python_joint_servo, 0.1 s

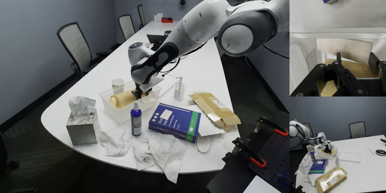R joints 15 74 -10 -61 -5 135 14, 741 83 50, 3 -19 -98, -1 98 -20, 51. Camera 133 578 614, 63 -52 -57, -62 -78 2
arm.servo_j([0.263, 1.294, -0.176, -1.058, -0.081, 2.358, 0.245])
arm.gripper.move(0.051)

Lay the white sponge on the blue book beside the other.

arm.servo_j([0.254, 1.176, -0.179, -1.199, -0.092, 2.359, 0.200])
